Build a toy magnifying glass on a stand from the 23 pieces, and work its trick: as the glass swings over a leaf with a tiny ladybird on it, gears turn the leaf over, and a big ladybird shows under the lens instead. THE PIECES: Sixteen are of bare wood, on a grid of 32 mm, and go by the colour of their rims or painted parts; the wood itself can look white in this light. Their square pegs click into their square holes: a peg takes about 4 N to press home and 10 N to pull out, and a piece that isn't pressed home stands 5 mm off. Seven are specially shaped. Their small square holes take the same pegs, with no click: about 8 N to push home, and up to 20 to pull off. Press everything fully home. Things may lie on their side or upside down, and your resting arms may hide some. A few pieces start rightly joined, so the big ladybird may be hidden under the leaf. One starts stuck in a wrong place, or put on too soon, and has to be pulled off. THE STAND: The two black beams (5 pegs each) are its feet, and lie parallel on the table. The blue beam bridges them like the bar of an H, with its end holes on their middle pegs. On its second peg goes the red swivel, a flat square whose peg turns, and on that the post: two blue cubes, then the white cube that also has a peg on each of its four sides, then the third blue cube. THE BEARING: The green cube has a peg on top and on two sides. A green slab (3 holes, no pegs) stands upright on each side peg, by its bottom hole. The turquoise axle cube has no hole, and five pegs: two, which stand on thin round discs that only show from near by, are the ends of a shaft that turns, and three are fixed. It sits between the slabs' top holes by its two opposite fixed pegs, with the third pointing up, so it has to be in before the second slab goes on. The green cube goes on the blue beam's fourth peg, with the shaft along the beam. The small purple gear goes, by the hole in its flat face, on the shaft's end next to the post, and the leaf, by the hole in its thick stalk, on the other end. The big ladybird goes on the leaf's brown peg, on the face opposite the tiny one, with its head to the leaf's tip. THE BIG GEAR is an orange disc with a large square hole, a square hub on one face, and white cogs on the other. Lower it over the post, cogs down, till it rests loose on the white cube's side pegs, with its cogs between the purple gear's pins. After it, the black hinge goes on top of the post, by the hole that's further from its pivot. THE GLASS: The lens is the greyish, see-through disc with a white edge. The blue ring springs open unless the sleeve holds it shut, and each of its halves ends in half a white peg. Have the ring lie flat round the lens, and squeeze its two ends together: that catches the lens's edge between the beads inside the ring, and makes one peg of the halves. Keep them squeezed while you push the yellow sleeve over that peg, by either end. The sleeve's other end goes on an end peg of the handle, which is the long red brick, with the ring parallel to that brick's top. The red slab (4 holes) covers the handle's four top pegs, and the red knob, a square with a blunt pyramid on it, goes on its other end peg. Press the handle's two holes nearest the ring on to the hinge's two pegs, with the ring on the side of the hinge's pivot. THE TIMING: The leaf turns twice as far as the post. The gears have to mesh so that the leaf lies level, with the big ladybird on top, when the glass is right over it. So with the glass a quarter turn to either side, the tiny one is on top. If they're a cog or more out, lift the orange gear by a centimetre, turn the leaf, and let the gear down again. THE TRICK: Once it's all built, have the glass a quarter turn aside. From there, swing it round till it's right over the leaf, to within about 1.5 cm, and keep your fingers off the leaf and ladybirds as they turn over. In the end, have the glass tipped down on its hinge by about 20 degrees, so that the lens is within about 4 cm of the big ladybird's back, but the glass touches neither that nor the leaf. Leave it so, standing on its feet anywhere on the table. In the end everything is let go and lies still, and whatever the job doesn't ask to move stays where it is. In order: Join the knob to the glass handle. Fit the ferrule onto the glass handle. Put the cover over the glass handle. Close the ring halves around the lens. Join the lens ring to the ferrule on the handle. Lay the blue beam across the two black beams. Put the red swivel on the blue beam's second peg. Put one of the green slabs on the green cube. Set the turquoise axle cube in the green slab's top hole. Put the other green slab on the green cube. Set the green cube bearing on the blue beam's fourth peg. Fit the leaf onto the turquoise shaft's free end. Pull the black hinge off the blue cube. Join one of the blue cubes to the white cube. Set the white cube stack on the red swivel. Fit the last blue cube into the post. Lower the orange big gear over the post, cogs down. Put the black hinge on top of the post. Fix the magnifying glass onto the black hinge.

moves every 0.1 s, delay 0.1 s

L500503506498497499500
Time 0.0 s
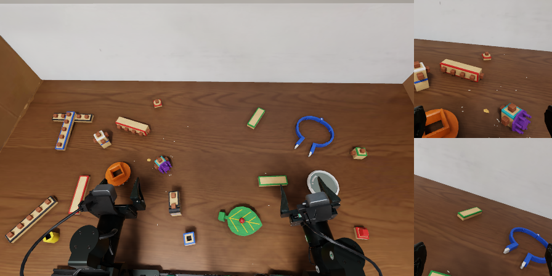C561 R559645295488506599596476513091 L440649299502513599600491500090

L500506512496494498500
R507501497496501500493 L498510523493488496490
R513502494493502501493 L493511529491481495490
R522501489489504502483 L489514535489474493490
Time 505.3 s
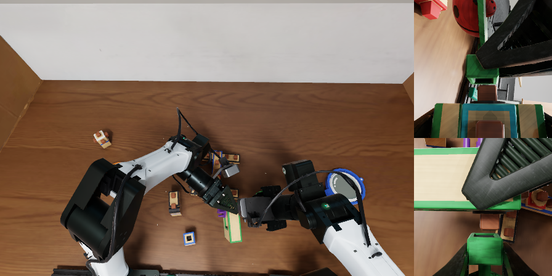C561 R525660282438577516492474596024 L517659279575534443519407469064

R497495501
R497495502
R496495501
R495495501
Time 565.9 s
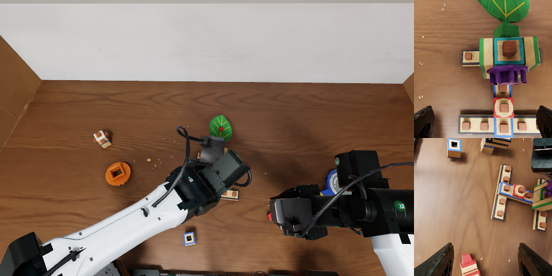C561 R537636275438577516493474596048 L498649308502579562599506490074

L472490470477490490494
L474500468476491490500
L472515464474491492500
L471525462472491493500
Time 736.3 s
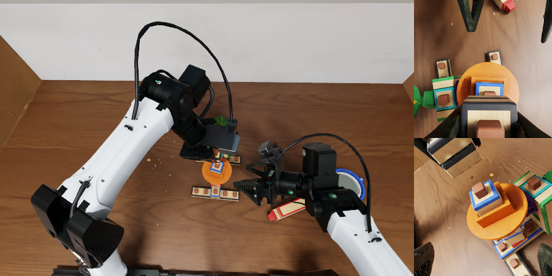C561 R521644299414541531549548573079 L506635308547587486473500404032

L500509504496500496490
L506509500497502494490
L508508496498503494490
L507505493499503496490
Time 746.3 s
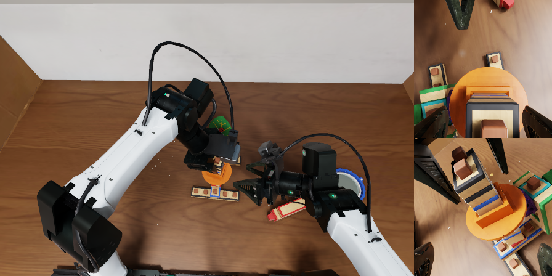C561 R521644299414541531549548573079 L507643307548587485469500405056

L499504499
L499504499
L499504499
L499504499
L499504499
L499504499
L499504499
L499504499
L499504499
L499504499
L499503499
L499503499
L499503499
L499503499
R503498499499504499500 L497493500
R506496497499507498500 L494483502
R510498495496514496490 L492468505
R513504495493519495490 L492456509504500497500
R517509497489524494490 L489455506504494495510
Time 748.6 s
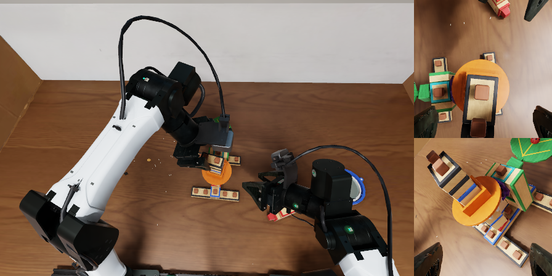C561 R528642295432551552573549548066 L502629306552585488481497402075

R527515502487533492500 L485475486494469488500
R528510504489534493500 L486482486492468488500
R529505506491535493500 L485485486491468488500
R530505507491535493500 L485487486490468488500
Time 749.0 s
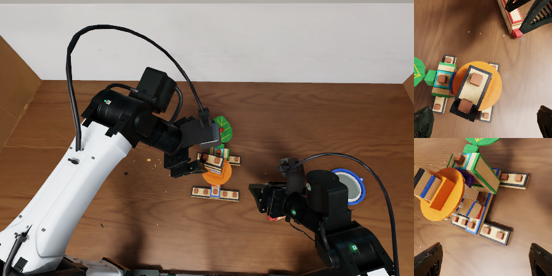C561 R534647293452564560586548518066 L498623303563578503510496401079

R530505508491535492500 L485489487490468488500
R530502508493535492500 L484494487490468488500
R529501507494535492500 L483498488490468489500
R529502506494536492500 L483502488490467489500
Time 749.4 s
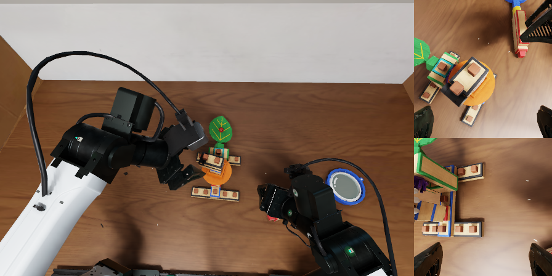C561 R541652291477576560590540485066 L494622300569570518538486409079

R528500506495535492500 L483505489491467490500
R528501507496535492500 L482510490491466490500
R527501506497535492500 L481513492491466490500
R526502505497534492500 L481517493490466491500
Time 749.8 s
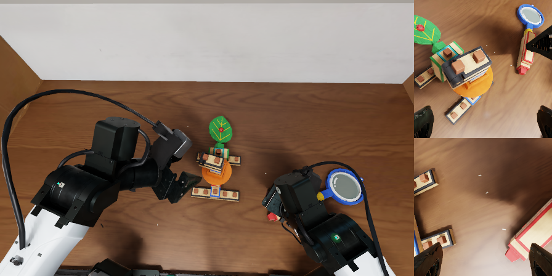C561 R549657289503585552584527452066 L489624296569563534561474425079

R525502505498534492500 L480519494491466491500
R525503505498533492500 L481518497492469492500
R525504505498533492500 L482517499494472493500
R524505506499532492500 L485514502496477495500
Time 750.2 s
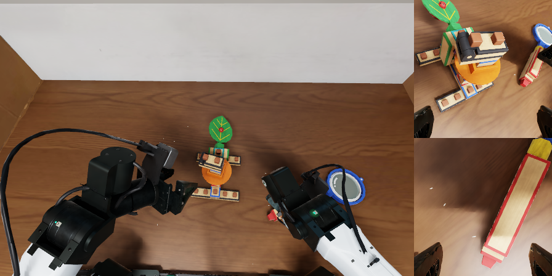C561 R557663287526590536566511426066 L485630292564561547576461447079

R524506506499531491500 L486512502497481497500
R523510505500525492500 L489506504499486499500
R522515504500520493500 L491501504501490500500
R519514505501512494500 L493496506502493500500
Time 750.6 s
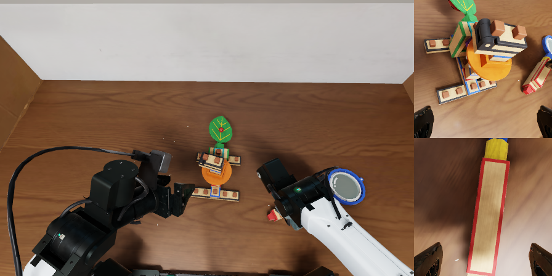C561 R563668286540590520543501410066 L483634291559561552581456461079

R516515505501507495500 L494494507503495500500
R513511502501503495500 L495494507503496501500
R510506500500502494500 L496494506503496501500
R508502500500501494500 L496493506504496501500
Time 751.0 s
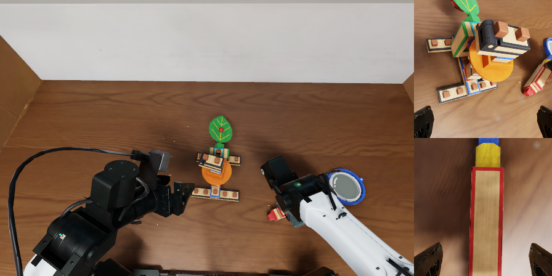C561 R566672287541589518536502407066 L483635292558562553581455463079

R507501501500500495500 L495492506504496501500
R507501501500500495500 L495492505504496500500
R507501501500500495500 L495492505504497500500
R507501501500500495500 L495492505504497500500
R507501501500500495500 L496492505504497501500
R507501501500500495500 L496492504504497501500
R507501501500500495500 L496492505504497501500
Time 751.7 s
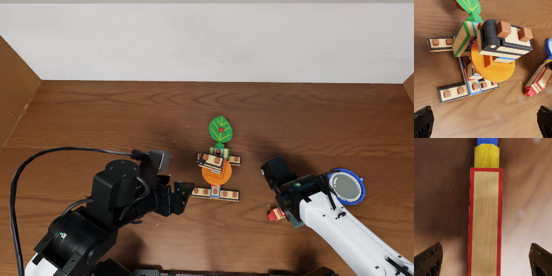C561 R566672287542589518536502407066 L483635292558562553582455464079

R505501500500500496500 L495492505504497500500
R504501500 L495492505504497500500
R502500500 L496492505504497501500
L496492504504497501500
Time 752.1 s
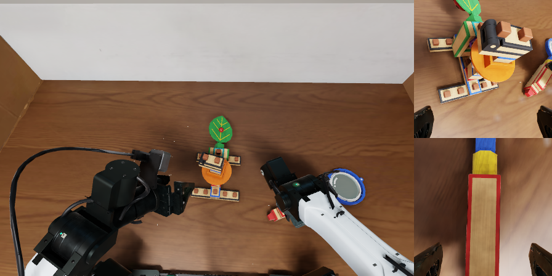C561 R568672287545588518536501407066 L483635292558562553582455464079

L496492505504497501500
L495492505504497500500
R503505501500500500494 L495492505504497500500
R506510503500500500494 L496492505504497501500
R508514503 L496492504504497501500
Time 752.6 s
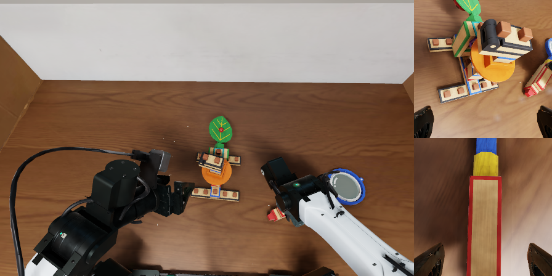C561 R568673288545587519535502406062 L483635292558562553582455464079

R507514501 L496492505504497501500
R505510500 L495492505504497500500
R504508500 L495492505504497500500
R504508501 L496492505504497501500
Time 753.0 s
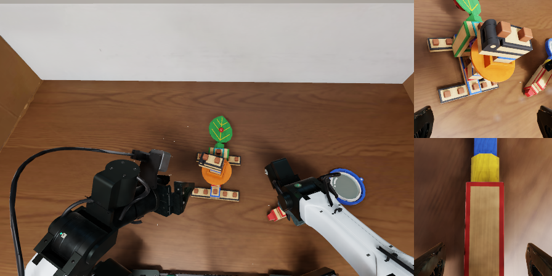C561 R570677288545587518534502406060 L483635292558562553582455464079

R504508501 L496492504504497501500
R503506500 L496492505504497501500
R502506500 L496492505504497500500
R503507501 L495492505504497500500
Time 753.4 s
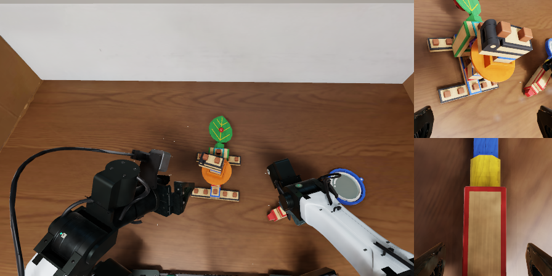C561 R572679289545587518535501406060 L483635292558562553582455464079

R503507501 L495492505504497500500
R502504500 L496492505504497501500
R500502499 L496492504504497501500
L496492505504497501500
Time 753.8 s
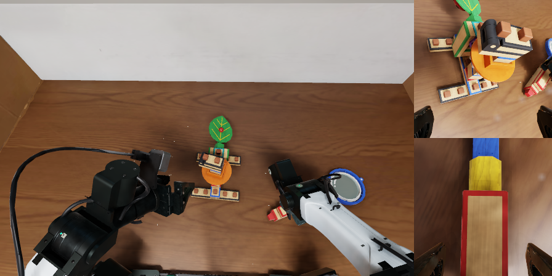C561 R573681289546587518535501406060 L483635292558562553582455464079

L496492505504497500500
L495492505504497500500
L496492505504497501500
L496492505504497501500
L496492505504497501500
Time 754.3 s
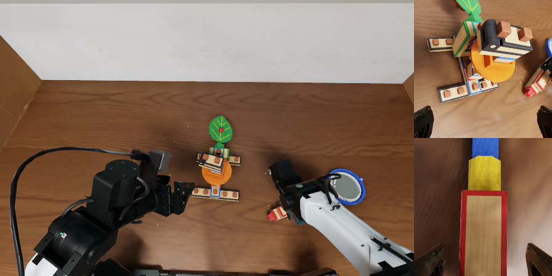C561 R573681289546587518535501406060 L483635292558562553582455464079

L495492505504497500500
L495492505504497500500
L496492505504497501500
L496492504504497501500
L496492505504497501500
R499500500500501500460 L495492505504497500500
R499500500500501500460 L495492505504497500500
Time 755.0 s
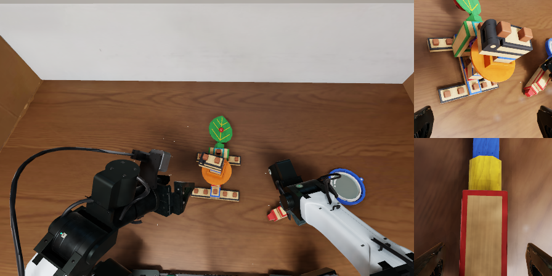C561 R573681289546587518536500407050 L483635292558562553582455464079

R499500500500501500461 L496492505504497500500
R499500500500501500469 L496492504504497501500
R499500500500501500469 L496492504504497501500
R500500500500501500469 L496492505504497501500
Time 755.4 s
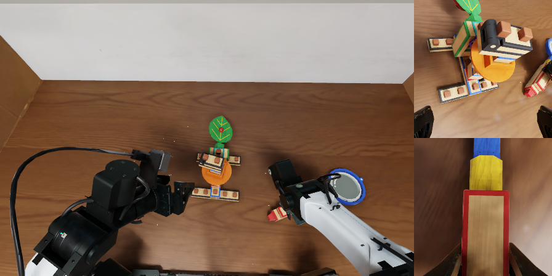C561 R573681289546587518536500407031 L483635292558562553582455464079

L495492505504497500500
L495492505504497500500
L496492505504497501500
L496492504504497501500
L496492505504497501500
L495492505504497500500
L495492505504497500500
L496492505504497501500
L496492504504497501500
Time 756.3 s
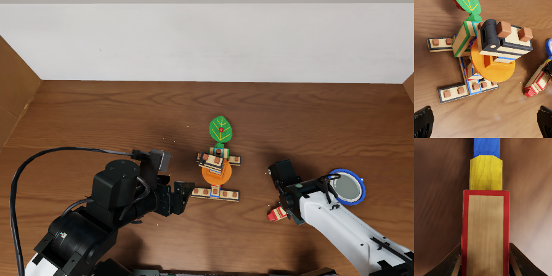C561 R573681289546587518535501406031 L483635292558562553582455464079

L496492505504497501500
L495492505504497500500
L495492505504497500500
L496492505504497500500
R499489501 L496492504504497501500
R500478500502500500490 L496492504504497501500
R496464504504497501490 L496492505504497501500
R491450512508494501490 L495492505504497500500
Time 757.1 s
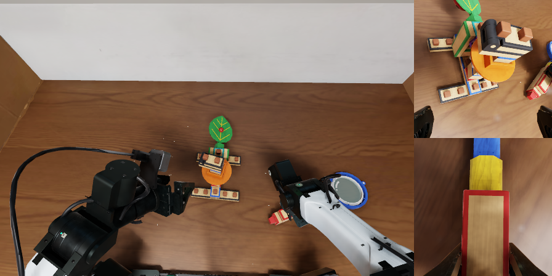C561 R573680286546588513535495406031 L483635292558562553582455464079

R484437519510486501490 L495492505504497500500
R479431520510479501490 L496492505504497501500
R475429519509473501490 L496492504504497501500
R473428518507469500490 L496492505504497501500
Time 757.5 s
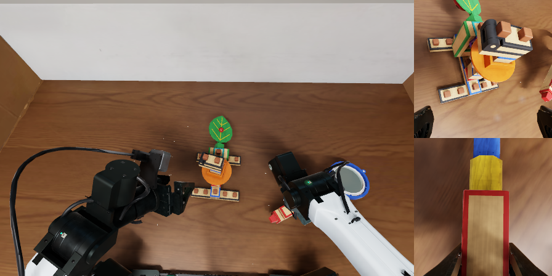C561 R568664288542588520546499411031 L483635292558562553582455464079

R472430517506467499490 L495492505504497500500
R472432515506466499490 L495492505504497500500
R472437514505465499490 L496492505504497501500
R471441513504465499490 L496492504504497501500
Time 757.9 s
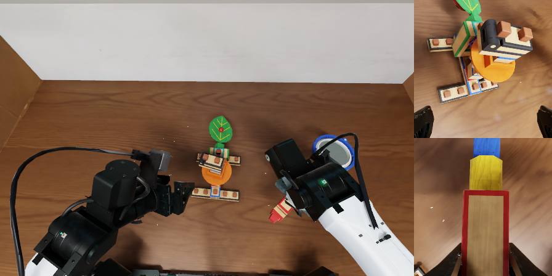C561 R559645292533589532570500429031 L483635292558562553582455464079

R470444512504464498490 L496492505504497501500
R470447511504464498490 L495492505504497500500
R470451510504464498490 L495492505504497500500
R470453508504464499490 L496492505504497501500
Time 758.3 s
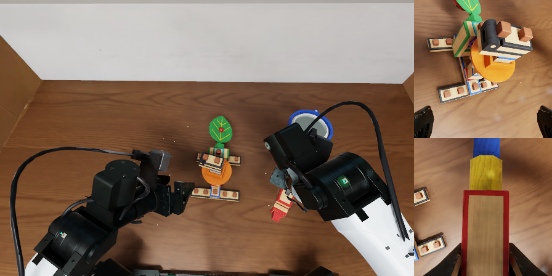C561 R550630296520588542590501456031 L483635292558562553582455464079

R470456507504463499490 L496492504504497501500
R470459507504463499490 L496492505504497501500
R469462506504463499490 L495492505504497500500
R468465505505462500490 L495492505504497500500
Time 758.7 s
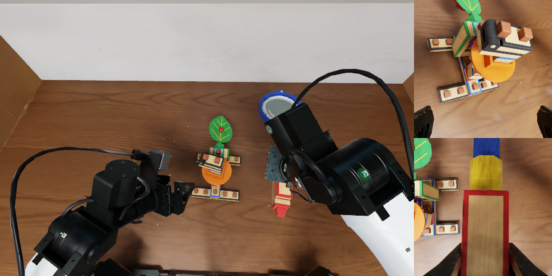C561 R541619299505589546599501487031 L483635292558562553582455464079

R467468504505462500490 L496492505504497500500
R467470503505462501490 L496492504504497501500
R467474503505462501490 L496492504504497501500
R466476502505462502490 L496492505504497501500
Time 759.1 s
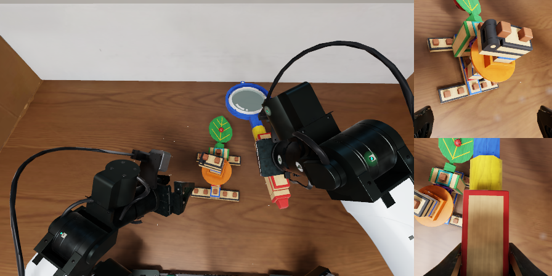C561 R532613302490589545598501520031 L483635292558562553582455464079

R468480502505462502490 L495492505504497500500
R469481502506463502490 L495492505504497500500
R468484502506462503490 L496492505504497501500
R468486502506462503490 L496492504504497501500
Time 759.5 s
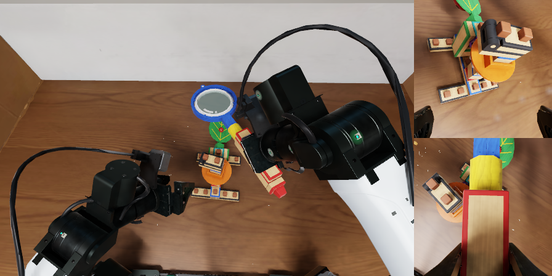C561 R522612304476589538586501551031 L483635292558562553582455464079

R468490501506462504490 L496492505504497501500
R468492501506462504490 L495492505504497500500
R469494501506463505490 L495492505504497500500
R469496502507464506490 L496492505504497500500
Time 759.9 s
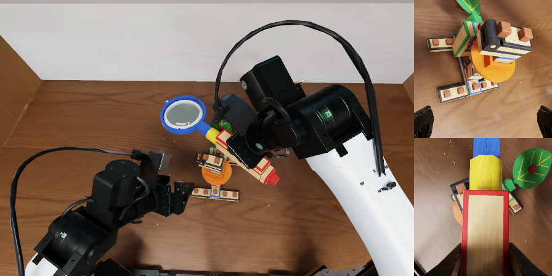C561 R513615306465590527565502576031 L483635292558562553582455464079

R472503499506467506490 L496492504504497501500
R474507498505471506490 L496492504504497501500
R481504497505478506490 L496492505504497501500
R488504496504485506490 L495492505504497500500
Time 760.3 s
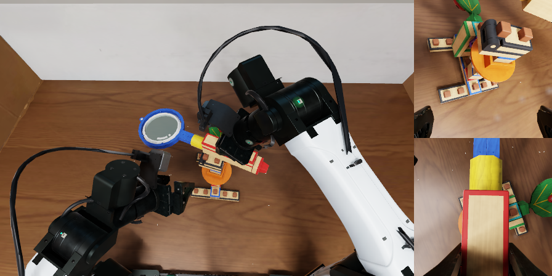C561 R507620308458589517542502591031 L483635292558562553582455464079

R492498496504490506490 L495492505504497500500
R493493494504492505490 L496492505504497501500
R495488494504494505490 L496492504504497501500
R495487495504494506490 L496492505504497501500
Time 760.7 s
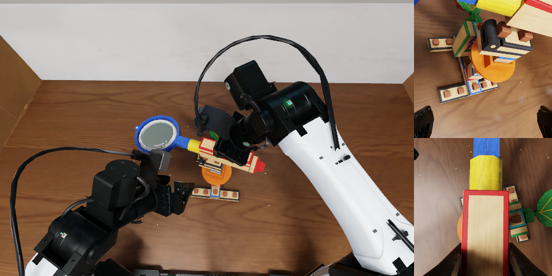C561 R505623308457589515536502593031 L483635292558562553582455464079

R495487495504495506490 L495492505504497500500
R495488494503495506490 L495492505504497500500
R495488494503495505490 L496492505504497501500
R495487494503495505490 L496492504504497501500
